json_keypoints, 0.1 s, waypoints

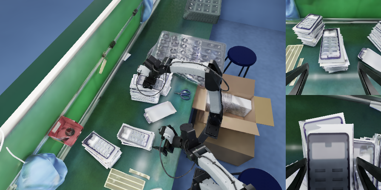R 484 -254 155, 48 -11 -87, 7 -98 17, 97. L 282 90 163, 89 1 -46, 3 -100 3, 97. Camera 221 440 1075, 22 -52 -83, -92 -39 0
{"right": {"points": [427.0, -240.2, 259.8, 480.0, -196.2, 145.5, 488.5, -311.2, 165.0]}, "left": {"points": [175.4, 88.5, 217.6, 283.8, 31.7, 164.3, 280.3, 148.6, 161.0]}}

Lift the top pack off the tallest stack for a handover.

{"right": {"points": [426.6, -239.3, 259.1, 479.6, -194.7, 144.7, 488.1, -310.8, 164.3]}, "left": {"points": [175.4, 88.6, 224.0, 285.1, 31.7, 173.1, 280.4, 149.6, 168.1]}}
